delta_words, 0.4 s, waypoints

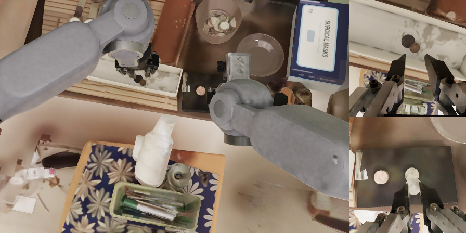R 113 887 331, 1 91 42, 100 -1 -1, 15. L -81 889 378, -1 99 11, 100 0 4, 25. Camera 950, 0 95 30, 100 0 0

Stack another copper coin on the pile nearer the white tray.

R down 14 away 11 tipaway 0 close 9 L left 3 down 22 tipaway 5 cw 7 open 11
